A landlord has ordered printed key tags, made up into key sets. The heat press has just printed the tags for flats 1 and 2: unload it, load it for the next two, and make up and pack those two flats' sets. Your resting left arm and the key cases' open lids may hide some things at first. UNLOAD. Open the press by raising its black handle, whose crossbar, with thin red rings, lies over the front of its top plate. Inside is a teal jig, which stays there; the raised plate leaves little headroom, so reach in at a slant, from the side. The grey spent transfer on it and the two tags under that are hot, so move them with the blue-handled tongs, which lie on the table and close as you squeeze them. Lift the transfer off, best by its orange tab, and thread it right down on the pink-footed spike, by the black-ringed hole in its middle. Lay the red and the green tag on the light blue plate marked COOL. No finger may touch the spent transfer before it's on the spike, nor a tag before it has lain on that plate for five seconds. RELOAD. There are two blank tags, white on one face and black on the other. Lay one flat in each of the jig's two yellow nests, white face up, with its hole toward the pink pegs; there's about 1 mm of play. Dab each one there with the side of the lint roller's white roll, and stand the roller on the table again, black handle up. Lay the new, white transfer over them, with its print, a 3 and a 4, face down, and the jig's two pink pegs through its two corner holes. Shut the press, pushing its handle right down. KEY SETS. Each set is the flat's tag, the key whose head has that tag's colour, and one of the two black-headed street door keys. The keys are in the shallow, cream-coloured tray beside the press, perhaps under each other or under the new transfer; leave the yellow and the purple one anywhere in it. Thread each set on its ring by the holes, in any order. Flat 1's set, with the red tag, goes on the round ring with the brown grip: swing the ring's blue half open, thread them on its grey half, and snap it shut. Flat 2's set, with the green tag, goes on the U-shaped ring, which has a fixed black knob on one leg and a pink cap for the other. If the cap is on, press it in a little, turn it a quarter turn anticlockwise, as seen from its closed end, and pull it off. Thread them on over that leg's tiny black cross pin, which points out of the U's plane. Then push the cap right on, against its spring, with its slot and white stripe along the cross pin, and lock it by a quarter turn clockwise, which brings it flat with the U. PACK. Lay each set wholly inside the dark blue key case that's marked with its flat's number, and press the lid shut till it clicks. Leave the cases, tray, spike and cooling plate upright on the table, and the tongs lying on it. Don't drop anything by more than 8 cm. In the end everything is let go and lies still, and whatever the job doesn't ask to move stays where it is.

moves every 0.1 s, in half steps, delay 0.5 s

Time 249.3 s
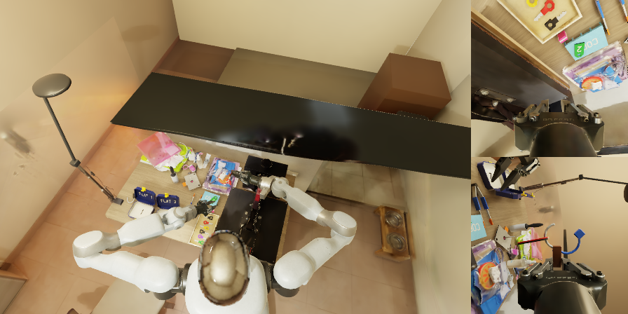C556 R495787420411515543493402519017e620749323 L475816381559564549443489582025e356737299

L476538491491524524500
L475540489491524524500
L479536489491526524500
L475540485491524524500
L477536487491524524500
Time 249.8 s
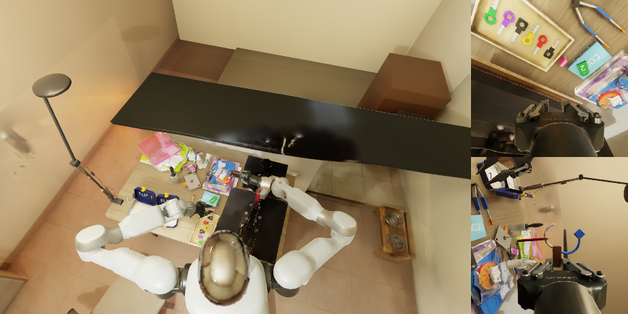C556 R495787420411515543493402519017e620749323 L469827377552580529468486594025e358736305

L484522493495514514500
L488518499497512512500
L484524491495516514500
L490522490495516514500
L492512496496508508500e519474529
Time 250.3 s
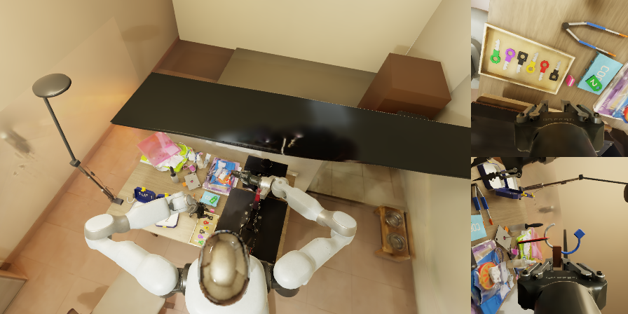C556 R495787420411515543493402519017e620749323 L463837372537592511494490599025e363734316

L494510498496506506500e519470529
L490510498496508508500
L492512494496508508500
L494510498498508508500
L494510496498508508500e521478525
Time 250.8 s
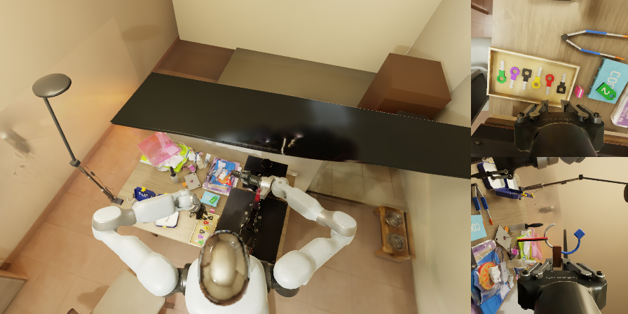C556 R495787420411515543493402519017e620749323 L460843370527596503508495600025e368732324

L494508496498508506500e523472525
L494506498498506506500
L498504500
hold
hold
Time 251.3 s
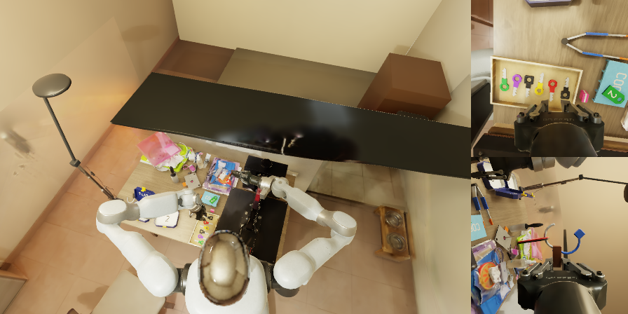C556 R495787420411515543493402519017e620749323 L458846369520598499515498599025e372728329

hold
hold
hold
hold
hold
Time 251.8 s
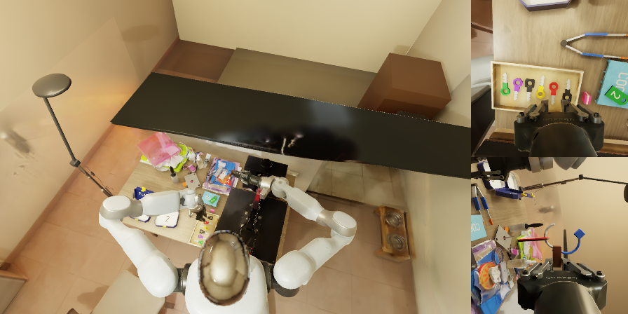C556 R495787420411515543493402519017e620749323 L457847368517599497519500598025e376725333

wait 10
L502520500
L506540500500502500500
L506548496
L504542500500504500500
L504534500e521500521
L504526502e521496519
L500520502
L500516502
L502516498
L502512500
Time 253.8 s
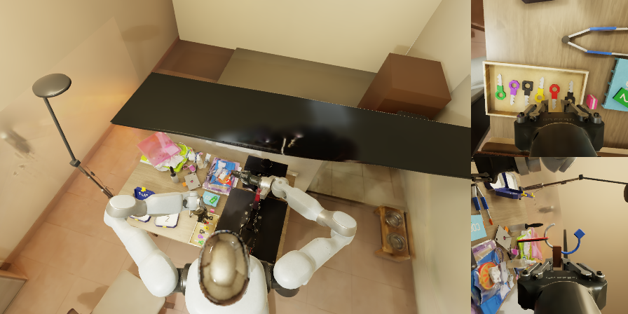C556 R495787420411515543493402519017e620749323 L459856368517598496520500598025e379728336

L502512498
L502512500e512496509
L504514498e515496511
L500508502
L500504502
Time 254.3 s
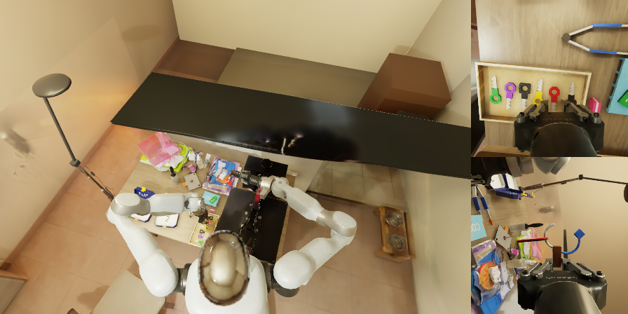C556 R495787420411515543493402519017e620749323 L459860368517599497521500598025e382729339

L498504500500502500475
L498504500500502500475
L496504502500500500485
L496502502500500500488
L496502502502500502488
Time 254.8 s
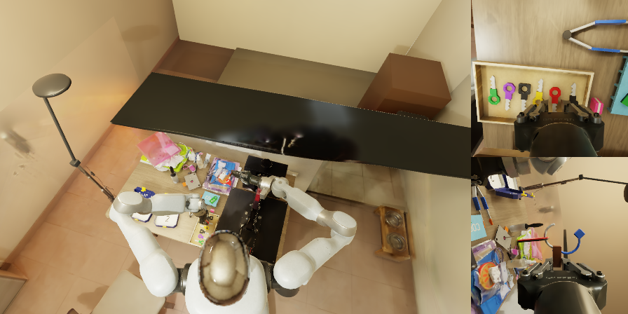C556 R495787420411515543493402519017e620749323 L460862368517598496521500598025e383729340

L498502500502500502488
L498502500
hold
hold
hold
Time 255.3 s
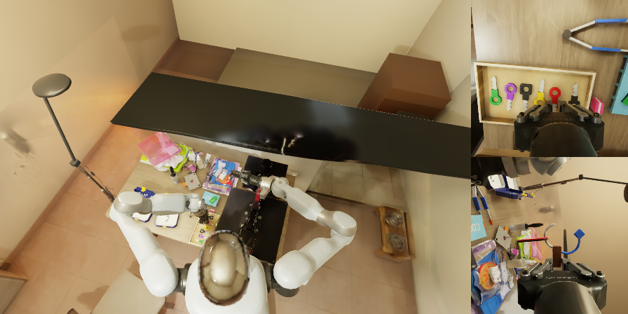C556 R495787420411515543493402519017e620749323 L460863368517598496521500598012e383729340

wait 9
L498474500
L500444500
L519416511502510496490
L531406517502520494490
L537402526504524492490
L541402528504528492490
L541402530504528494490
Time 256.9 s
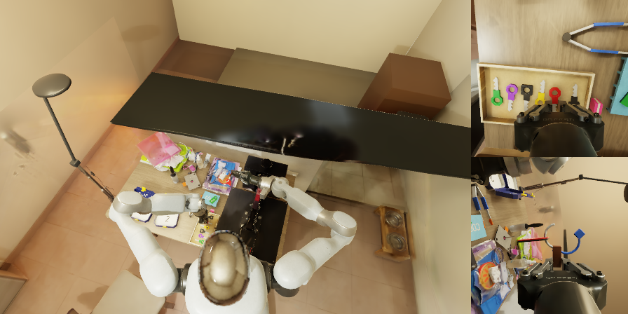C556 R495787420411515543493402519017e620749323 L459860368516599497521500598012e383726340

L540402534506526494490
L540402534506526494490
L537402532506528494490
L540400534506528494490
L538402536506526494490
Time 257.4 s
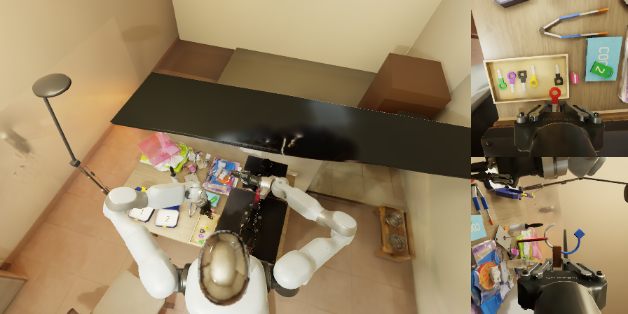C556 R495787420411515543493402519017e620749323 L466836373520598494539497592012e383713339

L540400536506526494490
L538400534506526494490
L540400534506526492490
L540402536504526492490
L538422542504522494490
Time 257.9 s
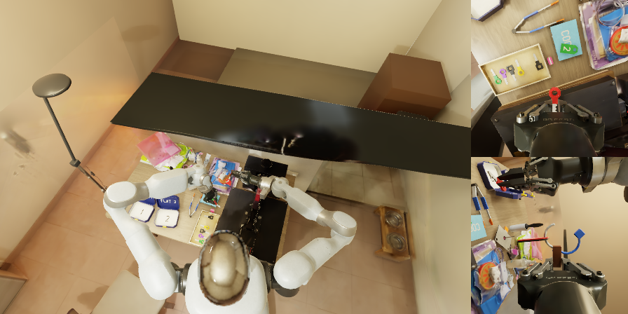C556 R495787420411515543493402519017e620749323 L475814380523597493559492581012e387703339

L536440550504516496490
L522472537502506498490
L513494525
L507504514e522484503
L508502510e524480503
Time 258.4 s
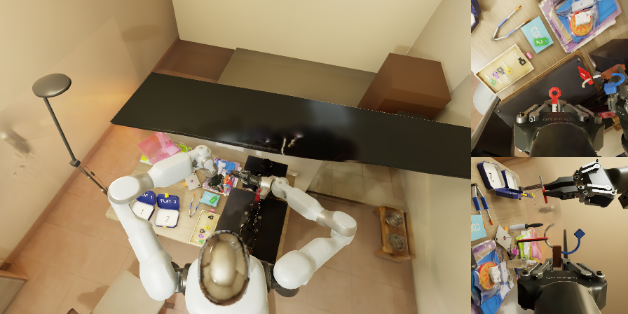C556 R495787420411515543493402519017e620749323 L486787389527596490577485561012e395695341

L505500512
L507502512
L506502510
L504502506
Le512488499
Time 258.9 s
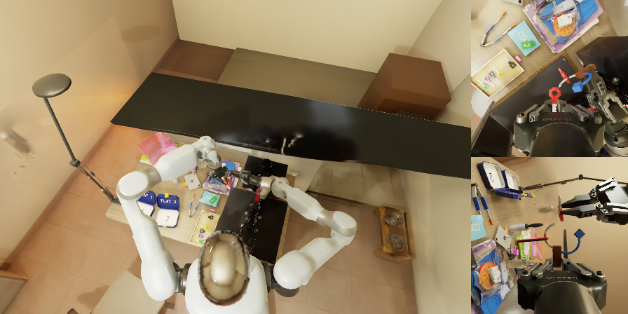C556 R495787420411515543493402519017e620749323 L490782396528595489580483558012e403693344

Le510486498
hold
L502496498
L504496498
hold
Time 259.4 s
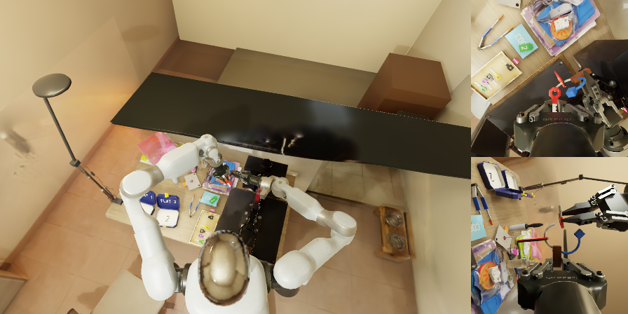C556 R495787420411515543493402519017e620749323 L491783399528595490580483558012e405692345

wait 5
L500506500
L500512502500502500490
L500514500
L500514502
L500514502504500498490
L500516502510498496490e487490489
L498516498510498496490e481488485
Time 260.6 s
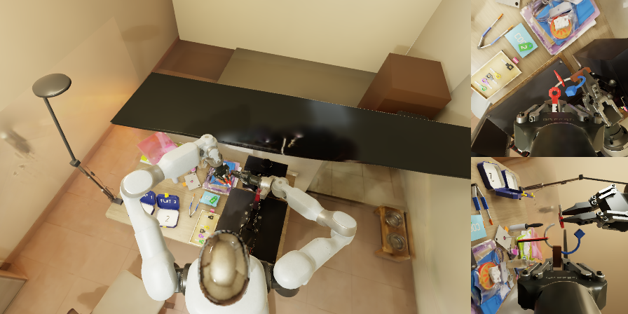C556 R495787420411515543493402519017e620749323 L492783398528595489580483557012e406691345

L498514496510500496490
L500514498516498493490
L500514498522496491490
L502514496522496489490
L502512498522496489490
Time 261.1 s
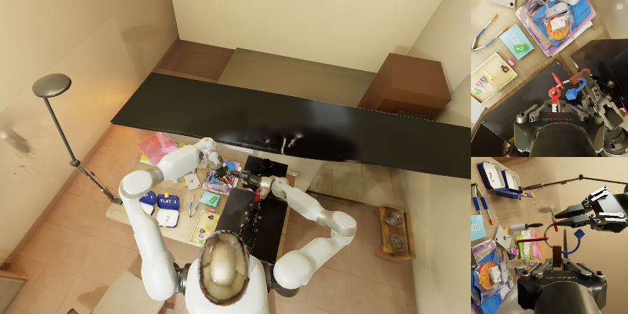C556 R495787420411515543493402519017e620749323 L493786399530595493580479557012e406691345

L502512498524498491490
L502512498524498489490
L504510500522498489490e481486477
L502510502522496489490e491478478
L500508498512498495490
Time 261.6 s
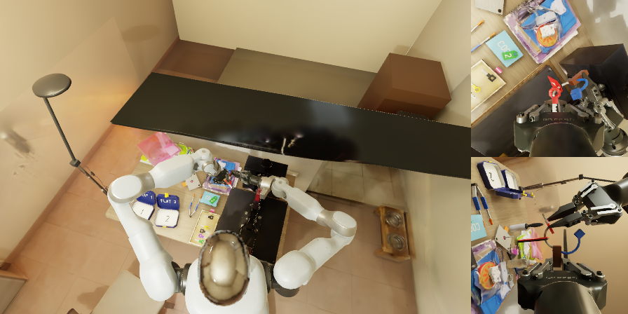C556 R495787420411515543493402519017e620749323 L493789401538592511575462554012e397690339

L498506494
hold
hold
L500500500502500500514
L500500500502500500513
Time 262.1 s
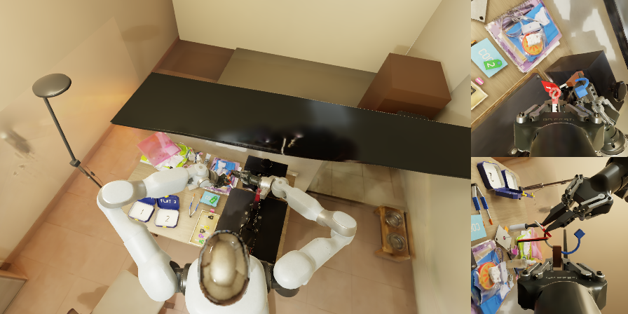C556 R495787420411515543493402519017e620749323 L494791402546584530570445546012e391689334

L498500498500500500510
hold
hold
hold
hold
L485482485
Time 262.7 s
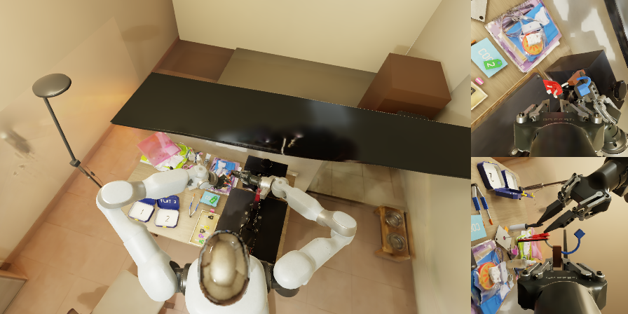C556 R495787420411515543493402519017e620749323 L494792401546583531569445546022e390689334

L471464467
L468488459496494502500e486468463
L470522453490490506500e505468478
L470544453488488511500
L472548459490486510500
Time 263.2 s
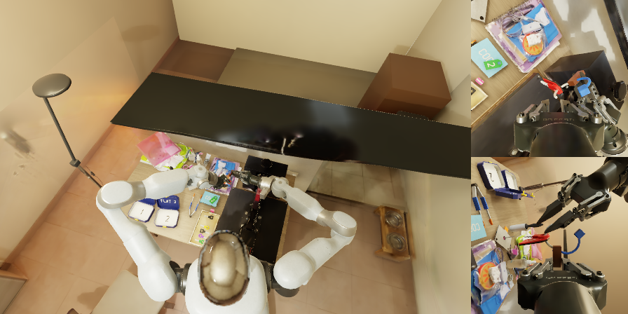C556 R495787420411515543493402519017e620749323 L493791401546583531569445546023e390688333

L474552459488486509500
L476554459486486509500e518490509
L474552461488486509500e523488511
L474550463490488510500
L472552461488486511500
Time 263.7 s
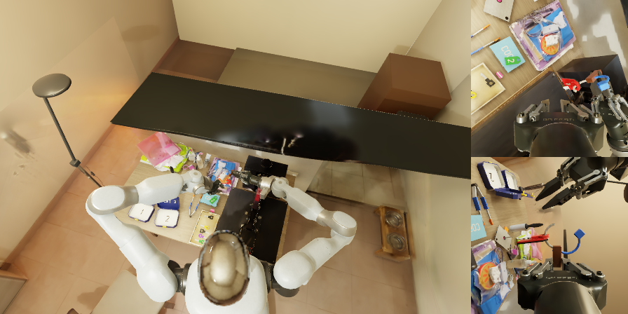C556 R495787420411515543493402519017e620749323 L485793392539587530567451555023e387683327

L474552459488486509500
L474552459488486509500
L474552459488486509500
L476550461488486509500
L474550461488486509500
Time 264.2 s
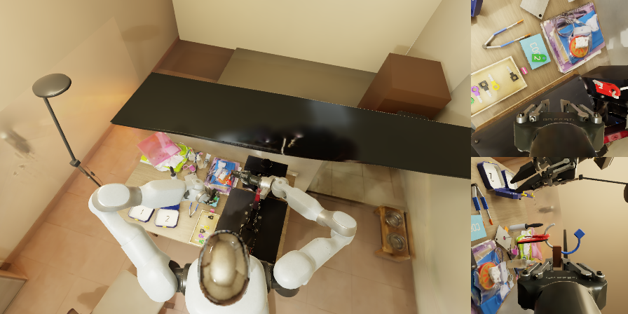C556 R495787420411515543493402519017e620749323 L478804384529592527563461567023e390682328

L474550461490486508500
L474552461488486509500
L474552459488486509500
L472550463490486510500
L474550461488486511500e525514525
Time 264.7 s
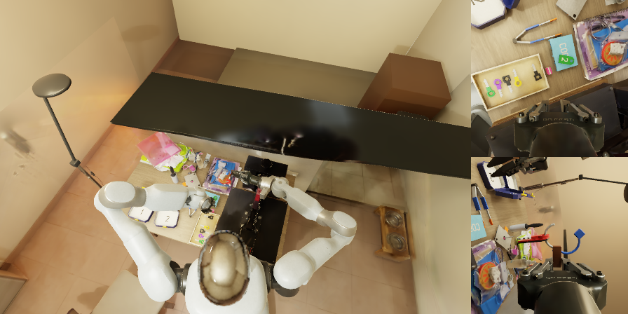C556 R495787420411515543493402519017e620749323 L470818374517596520554474580023e392686333

L474550461488486509500e529510527
L473546469490486508500
L477540475492488506500
L485532481494492506500
L489518488496496504500e535486514
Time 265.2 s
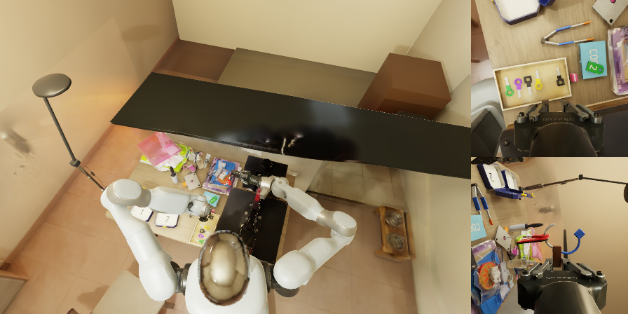C556 R495787420411515543493402519017e620749323 L463831364507599512544486589023e394692338

L494514492498496502500e541478512
L488514495498496504500
L490516490496496504500
L494514492
L496510494498496502500e532486509
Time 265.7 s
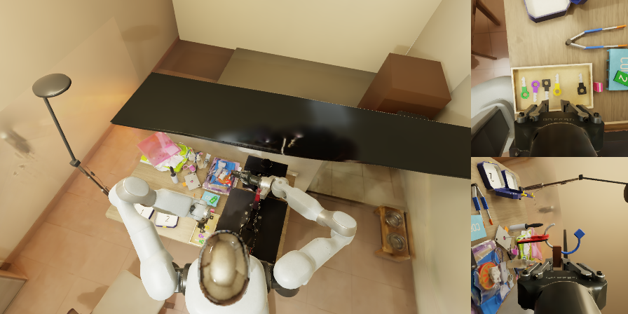C556 R495787420411515543493402519017e620749323 L458841356501600505535495593023e398696343

L494510492e540482510
L492508498500498502500
L492510494498496502500
L498508496e526494507
L498504500e526490505
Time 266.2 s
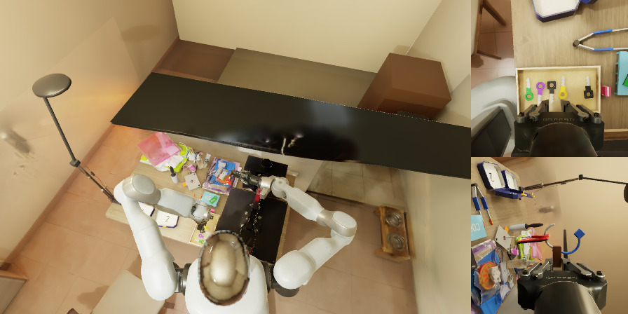C556 R495787420411515543493402519017e620749323 L456844355498600503533498594023e403695345

L498500504
hold
hold
hold
hold
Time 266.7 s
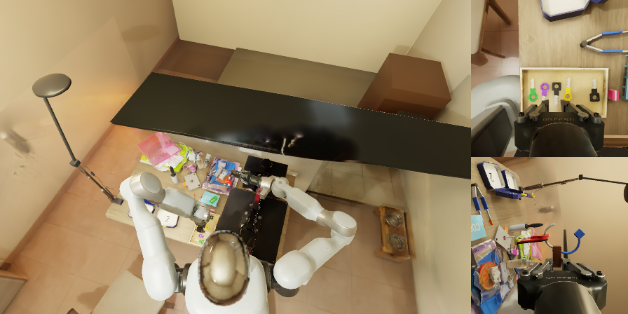C556 R495787420411515543493402519017e620749323 L455847352497600501530500596023e409692347

hold
hold
hold
hold
hold
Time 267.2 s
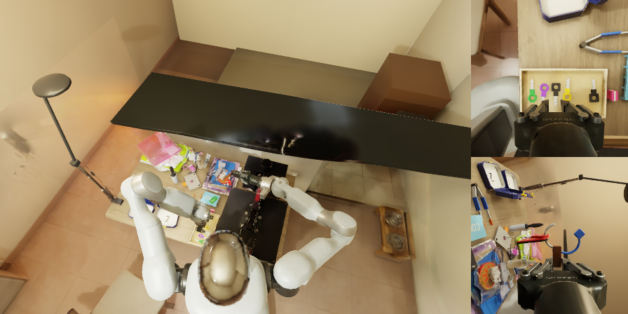C556 R495787420411515543493402519017e620749323 L455847353497600501530500595023e411692347

hold
hold
hold
hold
hold
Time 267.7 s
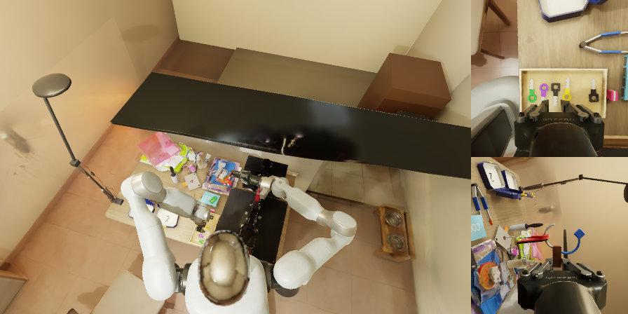C556 R495787420411515543493402519017e620749323 L455847353497600501530500595023e411692347

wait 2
L500522504
L500542506
L498548504
L498542506
L498532506e517524515
L498526504e517518511
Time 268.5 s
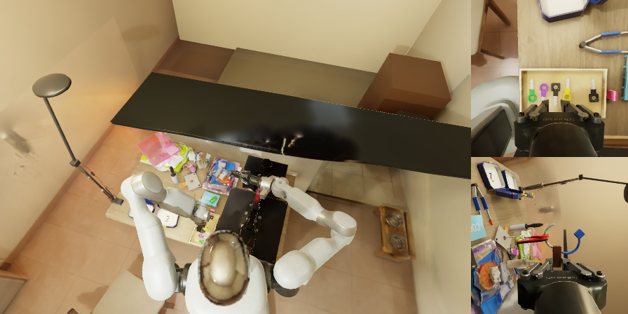C556 R495787420411515543493402519017e620749323 L455847353497600501530500595023e411692348

L498522502
L498518500
L498514502
L498510502
L498512500
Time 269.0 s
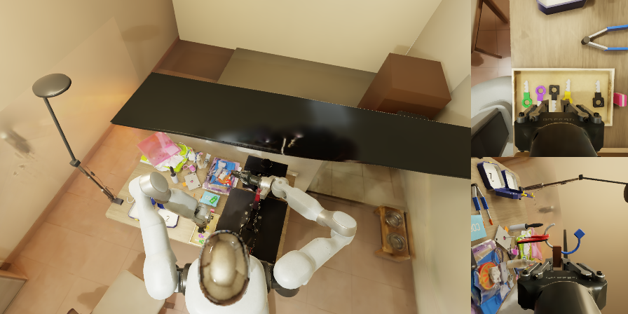C556 R495787420411515543493402519017e620749323 L455857354497600501530500595023e414700352

L500514500
L498514498
L498508500
L498504500
L498504500
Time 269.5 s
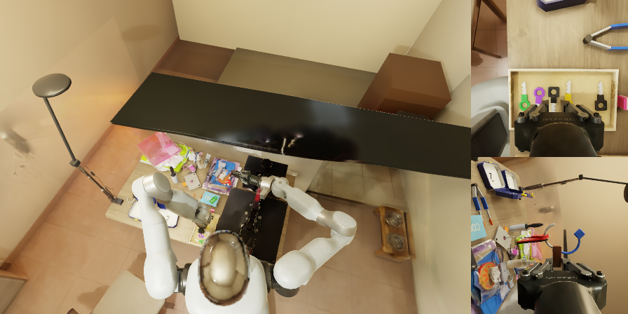C556 R495787420411515543493402519017e620749323 L455861355497600501529500596023e415703353

L498504500502500500476
L498504500502500500476
L498504500500500502486
L498504500500500502488
L498502500500500500488
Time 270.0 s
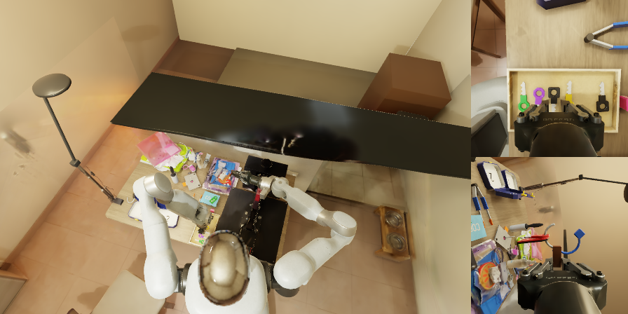C556 R495787420411515543493402519017e620749323 L455862355497600501529500596023e415705354

L496502500500500500488
L496502500
L498502500
L498502500
L496502500
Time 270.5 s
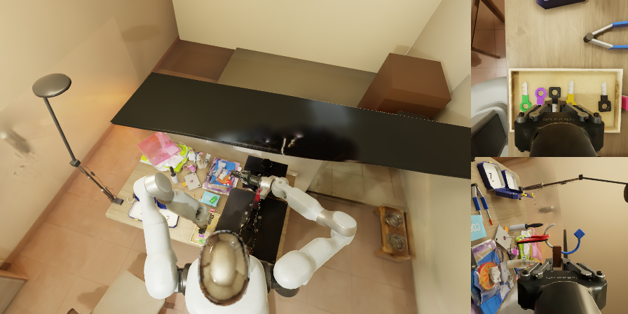C556 R495787420411515543493402519017e620749323 L455863355497600502530499596012e416704354

L496502500
L498502500
L498504500
L496502500
L496502500
L498504500
L498502500
L496502500
L496502500
L498472500
L500440502500502500490
L517416517502510498490
L531408529502518496490
L540404542504522494490
L542406548504524494490
L542406550504524494490e488446462
L542404554506522496490e482454463
L544404554506522494490
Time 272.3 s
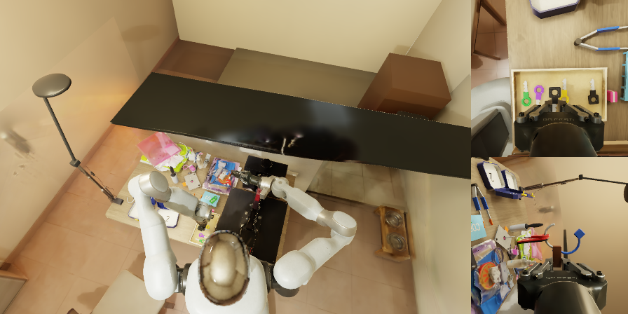C556 R495787420411515543493402519017e620749323 L457850357498600502534499594012e415694350

L544404554506524494490
L541404556506522494490
L542404554506522494490e489478474
L541404556506522496490e485486481
L543402556506522494490
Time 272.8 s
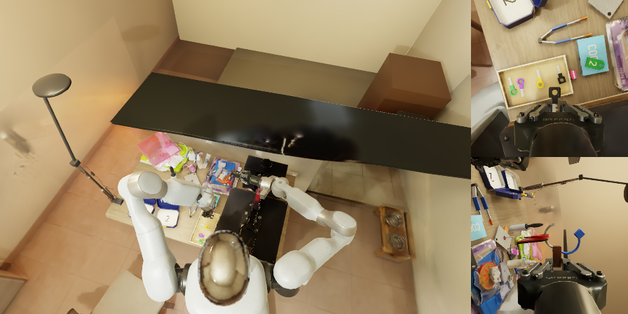C556 R495787420411515543493402519017e620749323 L468826369503600504553494584012e415678340

L545402558506522494490
L543402558506522494490
L541420558506518496490e502504506
L537436560506514496490e505514516
L526470543502508496490
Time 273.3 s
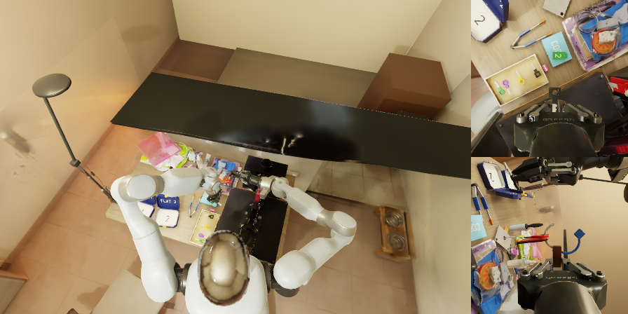C556 R495787420411515543493402519017e620749323 L479801380510599506570489571012e414670333

L511492532
L505506518
L505504514
L505502514e493520516
L505502512e491522516
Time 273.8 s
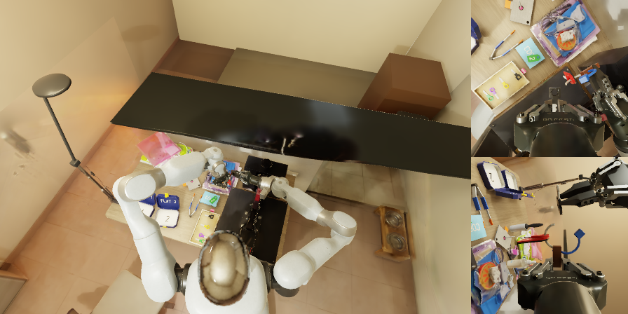C556 R495787420411515543493402519017e620749323 L489782393516599507580483557012e415670333

L505502512
L503502512
L500502508
hold
hold
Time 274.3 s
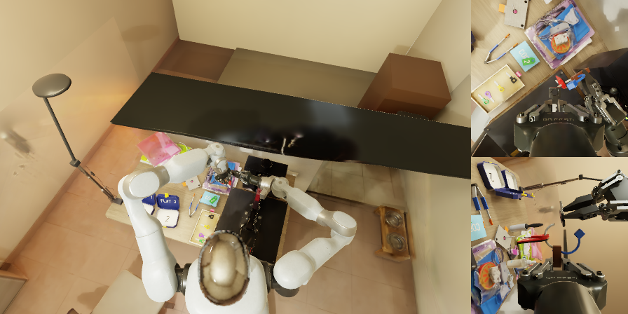C556 R495787420411515543493402519017e620749323 L491782398515599507581484557012e417672336

hold
hold
L498506496
L498512494500500498490
L500514494
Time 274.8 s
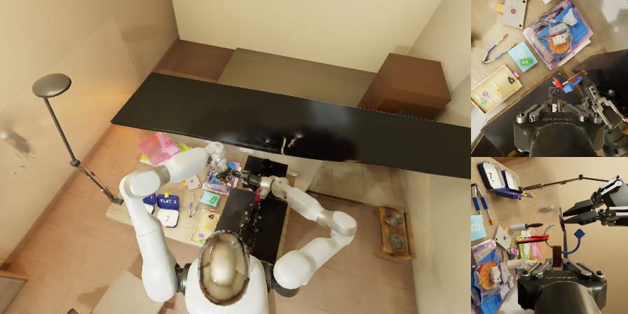C556 R495787420411515543493402519017e620749323 L492782400516598507580483557012e417674338

L498514498
L500512500504500498490e480514503
L498514500508498496490e470514499
L502514496510498494490
L502512494510500496490
L502512496514498493490
L500512500520496491490
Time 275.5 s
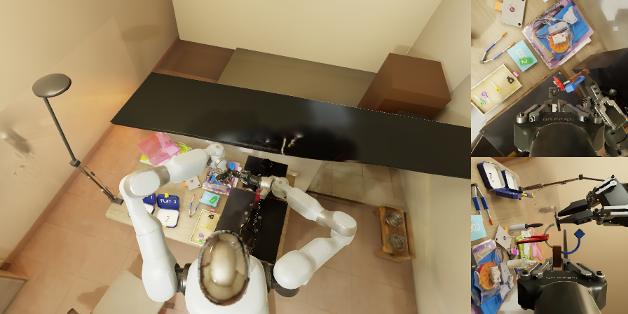C556 R495787420411515543493402519017e620749323 L492785399517598508581482556012e415675338

L500512496520496491490
L500510496520498491490
L500510498520498491490
L500510498520496491490
L502510498520496491490
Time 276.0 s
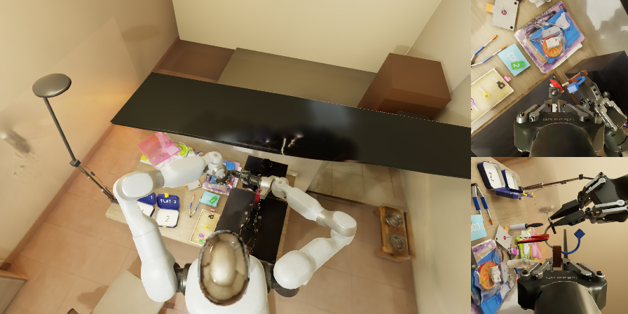C556 R495787420411515543493402520017e620749323 L493788400522596520578471555012e409676337

L502510500520498491490e497490488
L500506498510500494490e506486492
L496504494
hold
hold
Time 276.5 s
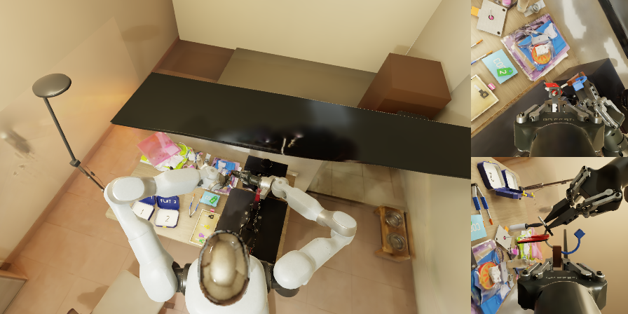C556 R495787420411515543493402520017e620749323 L494790401529588539573454550012e403677334

hold
hold
hold
hold
hold
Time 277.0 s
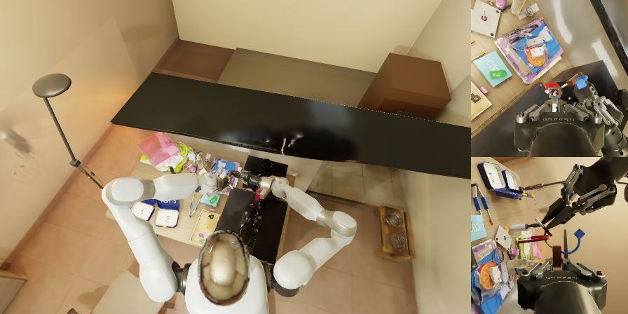C556 R495787419411515543493402520017e620749323 L494791401532584544571448547012e403676333

L500500500500500500514
L500500500500500500513
L500500500500500500510
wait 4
L489482482
L478462465
L478458467490496490476
